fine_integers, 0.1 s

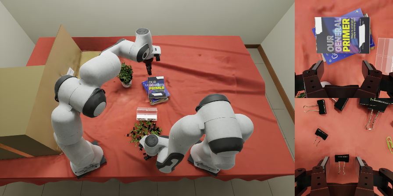R -1 -37 29, -5 -4 -100, 69 -73 0, 41. L 528 -27 301, 1 -14 -99, -100 -4 0, 60. Camera -186 8 1181, 48 -1 -88, -2 -100 1
-89,-3731,2931,28988,11492,-996,4051,52795,-2657,30098,21897,-21144,1544,6011

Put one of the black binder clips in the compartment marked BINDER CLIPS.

-164,-3674,2211,28917,11607,-1120,4064,52795,-2657,30098,21885,-21153,1537,6000
